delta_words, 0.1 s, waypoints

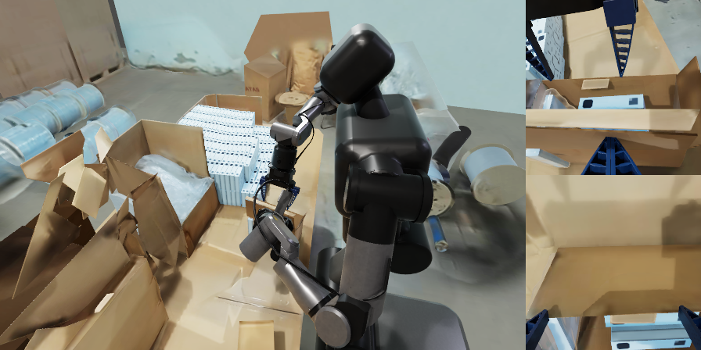R 52 794 874, -15 95 -27, 88 0 -47, 100. L 54 744 740, 19 53 82, 91 22 -35, 0. Camera 909, 0 60 80, 100 0 0

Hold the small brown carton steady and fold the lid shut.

R down 4 near 2 tipaway 0 open 1 L right 10 away 25 tipaway 1
